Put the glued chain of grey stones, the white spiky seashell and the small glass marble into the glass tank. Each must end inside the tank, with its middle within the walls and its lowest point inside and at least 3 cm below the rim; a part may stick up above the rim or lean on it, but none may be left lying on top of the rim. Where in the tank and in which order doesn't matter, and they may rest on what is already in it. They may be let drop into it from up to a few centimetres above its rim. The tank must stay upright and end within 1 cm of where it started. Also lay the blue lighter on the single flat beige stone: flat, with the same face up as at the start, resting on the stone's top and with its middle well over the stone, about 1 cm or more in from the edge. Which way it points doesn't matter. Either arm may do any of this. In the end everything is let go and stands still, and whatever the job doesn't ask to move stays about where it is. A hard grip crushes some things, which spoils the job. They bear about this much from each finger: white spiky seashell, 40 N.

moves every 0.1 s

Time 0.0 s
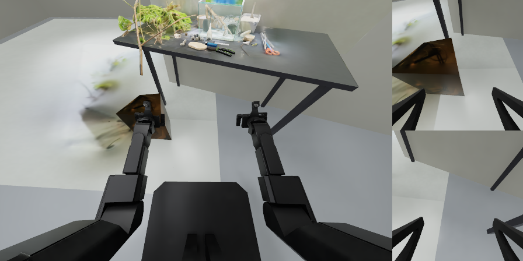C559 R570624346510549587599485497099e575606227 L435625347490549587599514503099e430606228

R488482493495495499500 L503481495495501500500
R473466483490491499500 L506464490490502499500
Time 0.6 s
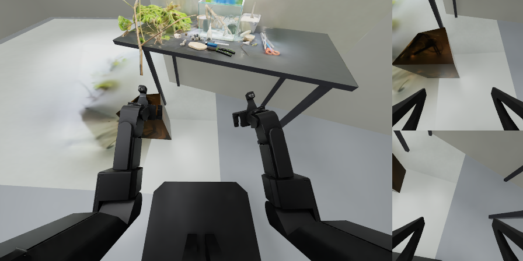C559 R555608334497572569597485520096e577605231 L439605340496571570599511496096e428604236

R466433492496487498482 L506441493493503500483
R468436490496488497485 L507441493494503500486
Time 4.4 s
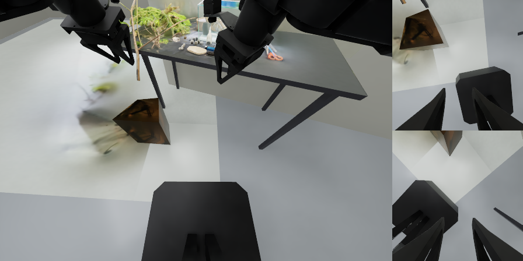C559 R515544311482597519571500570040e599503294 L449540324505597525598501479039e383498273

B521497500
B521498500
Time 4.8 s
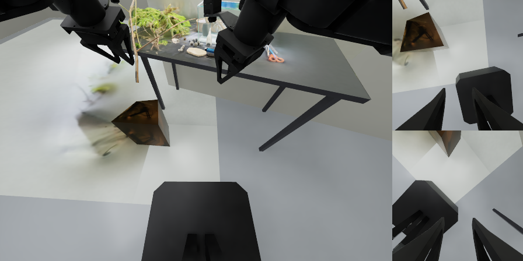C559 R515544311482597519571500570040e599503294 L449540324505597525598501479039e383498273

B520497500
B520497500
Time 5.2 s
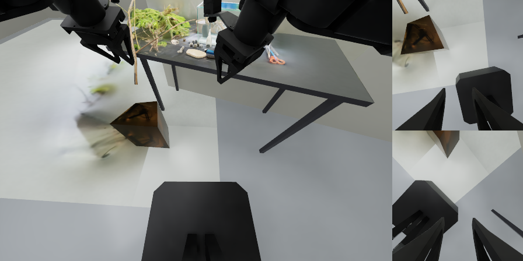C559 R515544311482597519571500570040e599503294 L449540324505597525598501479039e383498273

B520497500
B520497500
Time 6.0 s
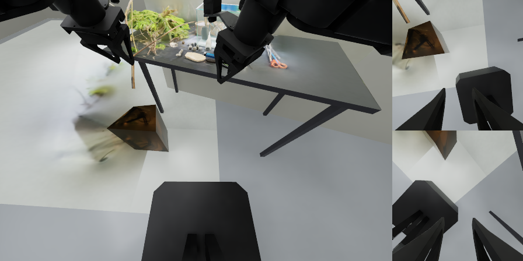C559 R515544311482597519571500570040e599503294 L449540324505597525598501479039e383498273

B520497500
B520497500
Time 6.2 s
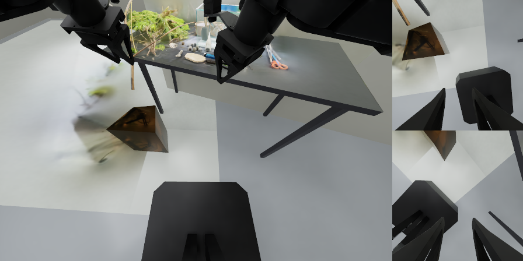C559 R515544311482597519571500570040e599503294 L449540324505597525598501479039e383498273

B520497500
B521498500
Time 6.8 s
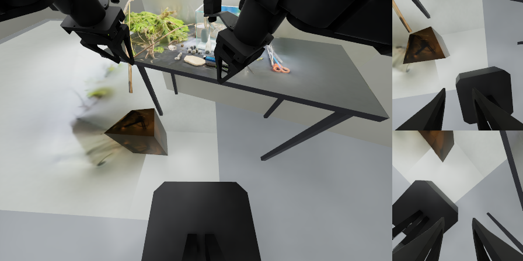C559 R515544311482597519571500570040e599503294 L449540324505597525598501479039e383498273

B520497500
B520497500
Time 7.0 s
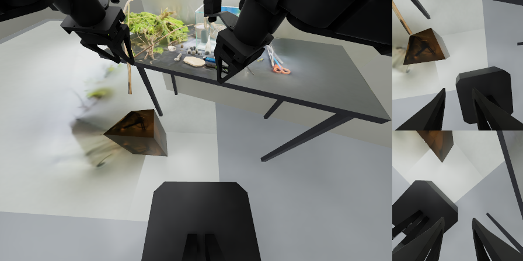C559 R515544311482597519571500570040e599503294 L449540324505597525598501479039e383498273

B520497500
B520497500
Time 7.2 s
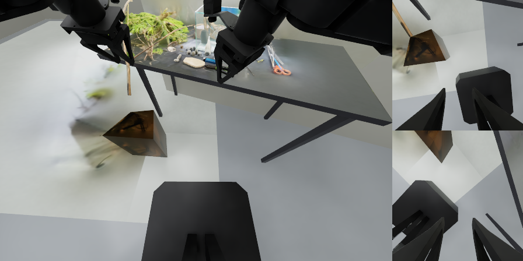C559 R515544311482597519571500570040e599503294 L449540324505597525598501479039e383498273

B520497500
B520497500
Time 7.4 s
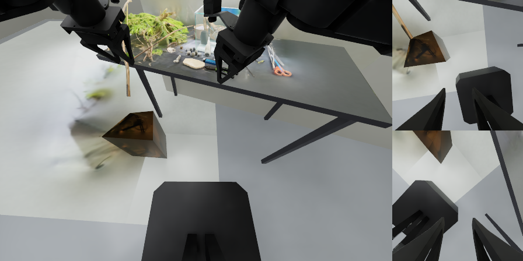C559 R515544311482597519571500570040e599503294 L449540324505597525598501479039e383498273

B520497500
B520497500
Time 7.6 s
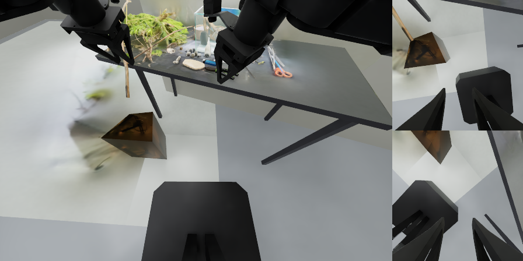C559 R515544311482597519571500570040e599503294 L449540324505597525598501479039e383498273

B520497500
B520497500
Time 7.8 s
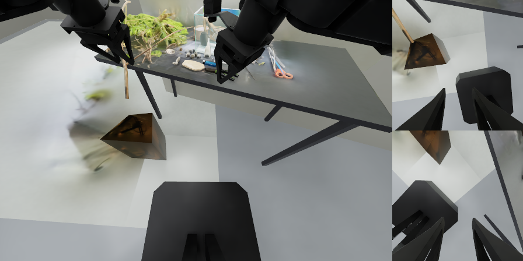C559 R515544311482597519571500570040e599503294 L449540324505597525598501479039e383498273

B520497500
B520497500
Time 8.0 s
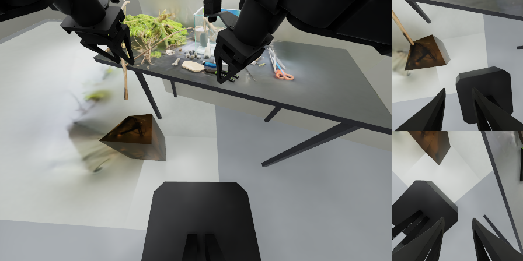C559 R515544311482597519571500570040e599503294 L449540324505597525598501479039e383498273

B520497500
B520497500
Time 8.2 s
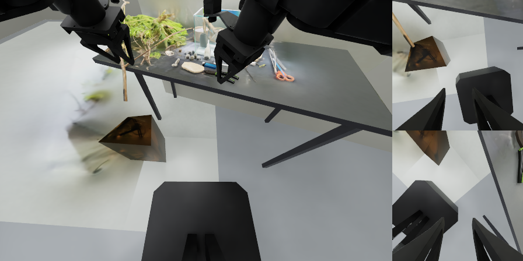C559 R515544311482597519571500570040e599503294 L449540324505597525598501479039e383498273

B521497500
B521497500
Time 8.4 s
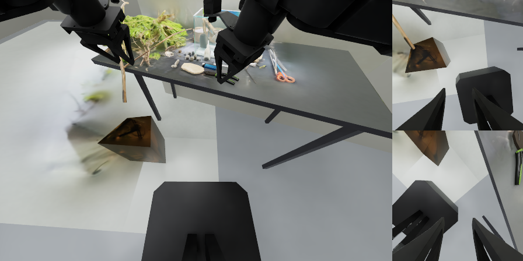C559 R515544311482597519571500570040e599503294 L449540324505597525598501479039e383498273

B521497500
B520497500
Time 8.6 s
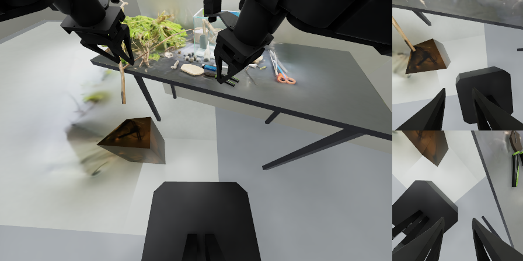C559 R515544311482597519571500570040e599503294 L449540324505597525598501479039e383498273

B520497500
B520497500
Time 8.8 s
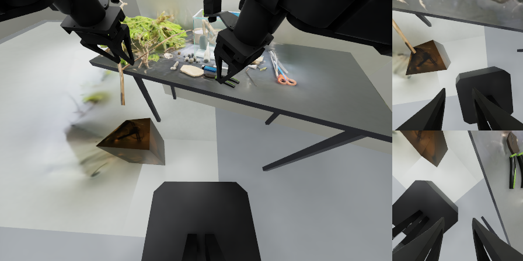C559 R515544311482597519571500570040e599503294 L449540324505597525598501479039e383498273

B520498500
B520498500
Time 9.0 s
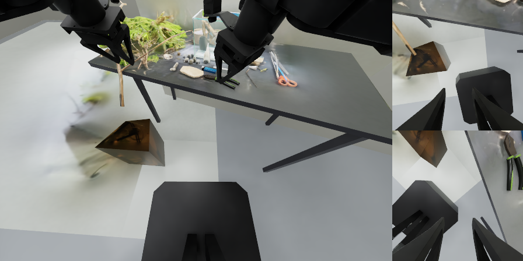C559 R515544311482597519571500570040e599503294 L449540324505597525598501479039e383498273

B520498500
B520497500
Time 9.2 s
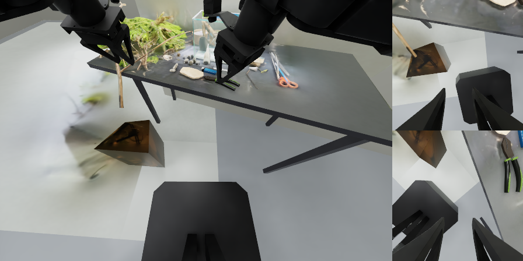C559 R515544311482597519571500570040e599503294 L449540324505597525598501479039e383498273

B520497500
B520497500
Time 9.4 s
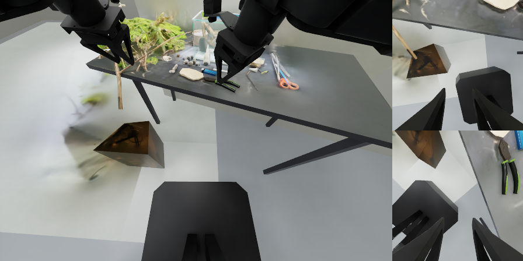C559 R515544311482597519571500570040e599503294 L449540324505597525598501479039e383498273

B520497500
B520497500
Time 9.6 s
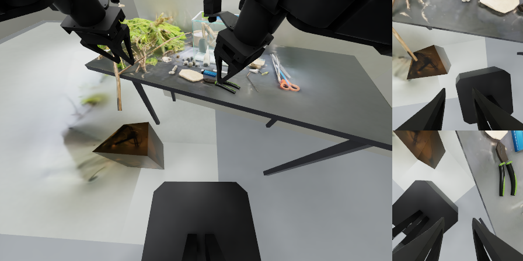C559 R515544311482597519571500570040e599503294 L449540324505597525598501479039e383498273

B520497500
B520497500
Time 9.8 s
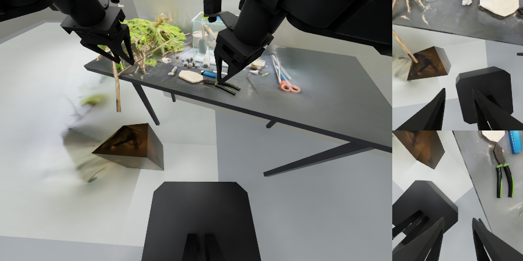C559 R515544311482597519571500570040e599503294 L449540324505597525598501479039e383498273

B520497500
B520497500
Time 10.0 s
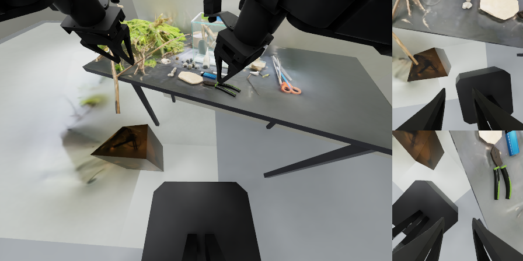C559 R515544311482597519571500570040e599503294 L449540324505597525598501479039e383498273

B520497500
B521497500
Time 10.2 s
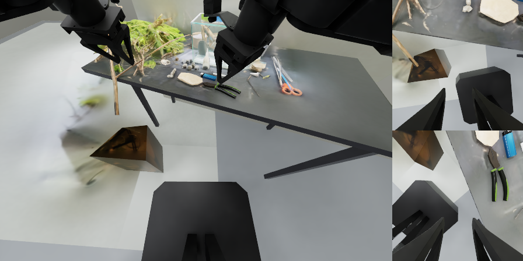C559 R515544311482597519571500570040e599503294 L449540324505597525598501479039e383498273

B521497500
B521497500
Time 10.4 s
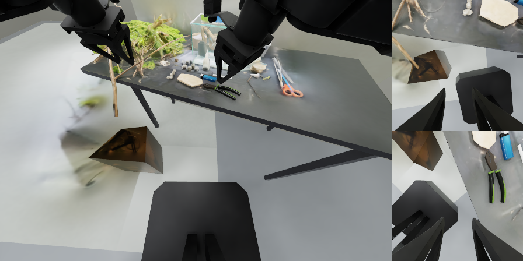C559 R515544311482597519571500570040e599503294 L449540324505597525598501479039e383498273

B520497500
B520497500
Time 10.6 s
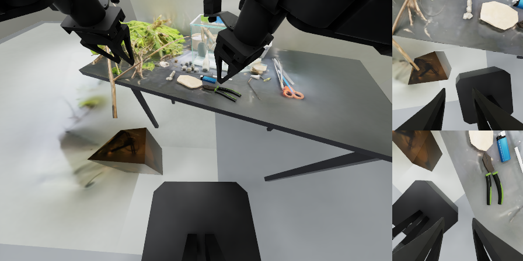C559 R515544311482597519571500570040e599503294 L449540324505597525598501479039e383498273

B520497500
B520497500
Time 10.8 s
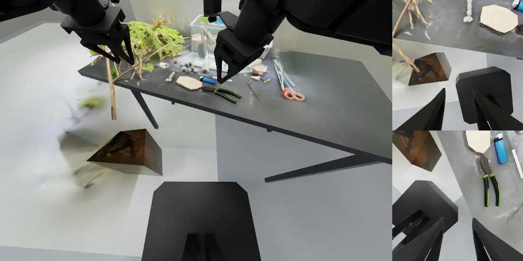C559 R515544311482597519571500570040e599503294 L449540324505597525598501479039e383498273

B520497500
B520497500
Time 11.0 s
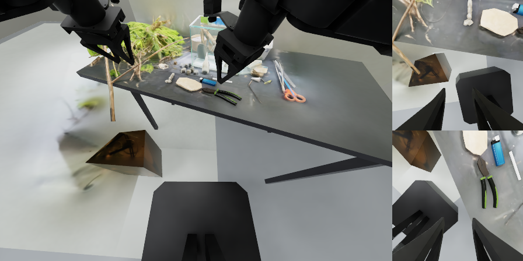C559 R515544311482597519571500570040e599503294 L449540324505597525598501479039e383498273

B520497500
B520497500
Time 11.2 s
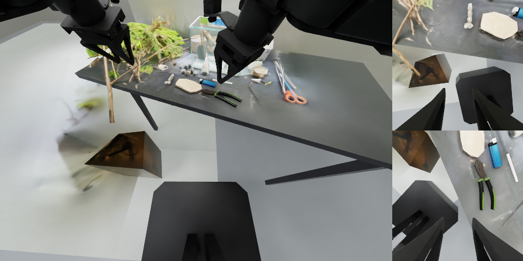C559 R515544311482597519571500570040e599503294 L449540324505597525598501479039e383498273

B520497500
B520497500
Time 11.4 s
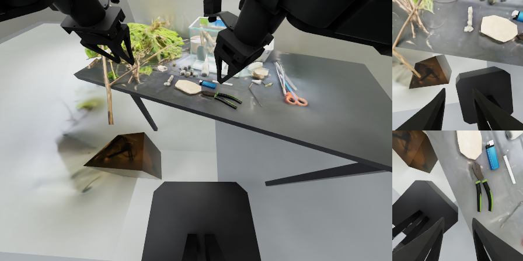C559 R515544311482597519571500570040e599503294 L449540324505597525598501479039e383498273

B520498500
B520498500
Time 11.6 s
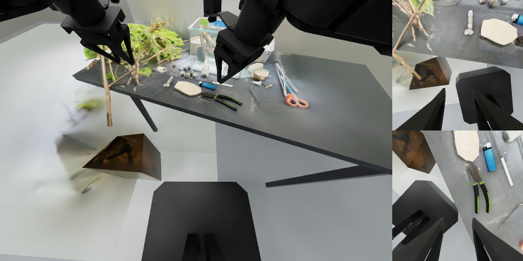C559 R515544311482597519571500570040e599503294 L449540324505597525598501479039e383498273

B520498500
B520497500
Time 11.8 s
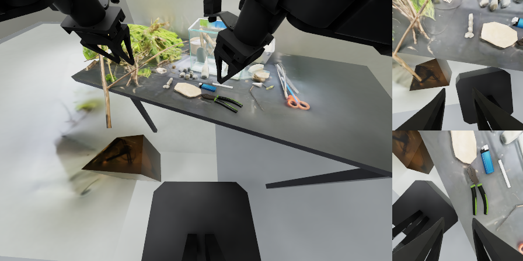C559 R515544311482597519571500570040e599503294 L449540324505597525598501479039e383498273

B520497500
B521497500
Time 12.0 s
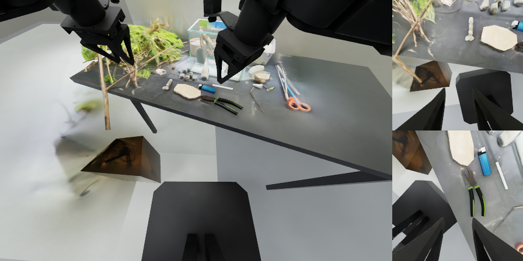C559 R515544311482597519571500570040e599503294 L449540324505597525598501479039e383498273

B521497500
B521497500
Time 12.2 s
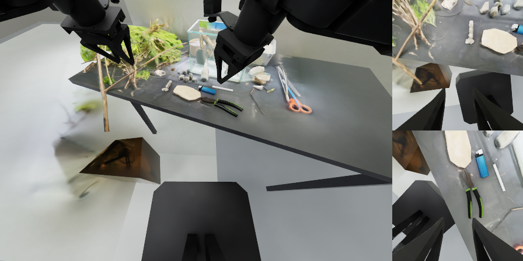C559 R515544311482597519571500570040e599503294 L449540324505597525598501479039e383498273

B520497500
B520497500
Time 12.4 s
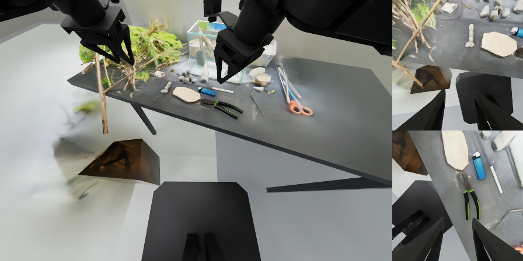C559 R515544311482597519571500570040e599503294 L449540324505597525598501479039e383498273

B520497500
B520497500
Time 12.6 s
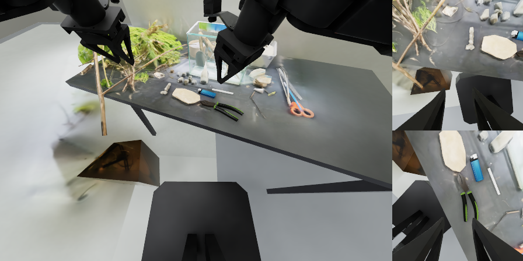C559 R515544311482597519571500570040e599503294 L449540324505597525598501479039e383498273

B520497500
B520497500
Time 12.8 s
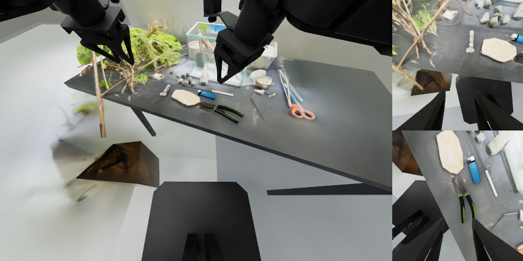C559 R515544311482597519571500570040e599503294 L449540324505597525598501479039e383498273

B520497500
B520497500
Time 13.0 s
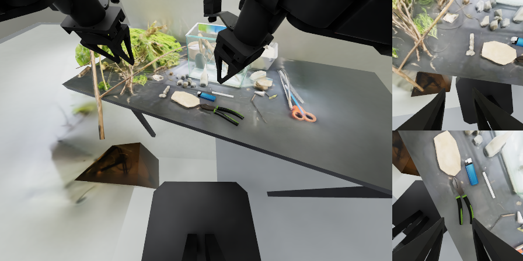C559 R515544311482597519571500570040e599503294 L449540324505597525598501479039e383498273

B520497500
B520497500
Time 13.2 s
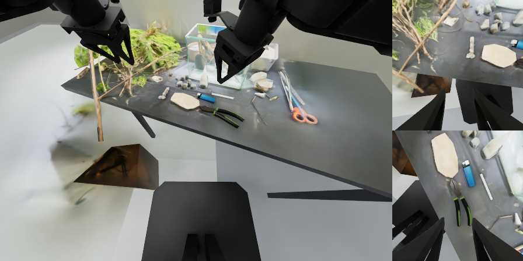C559 R515544311482597519571500570040e599503294 L449540324505597525598501479039e383498273

B520497500
B520497500
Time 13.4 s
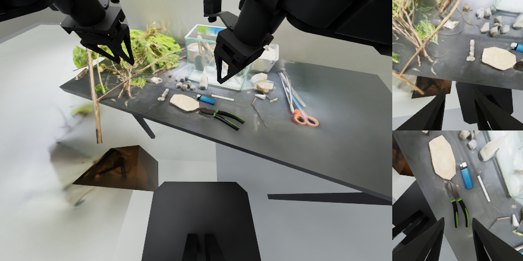C559 R515544311482597519571500570040e599503294 L449540324505597525598501479039e383498273

B520497500
B515498500
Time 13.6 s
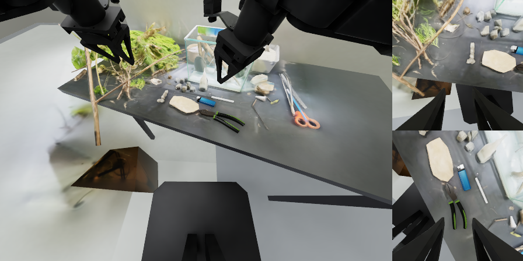C559 R515544311482597519571500570040e599503294 L449540324505597525598501479039e383498273

B511498500
B506499500
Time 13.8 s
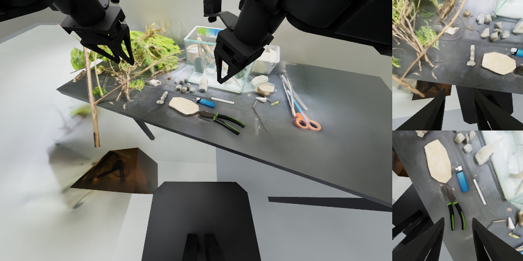C559 R515544311482597519571500570040e599503294 L449540324505597525598501479039e383498273

hold
hold
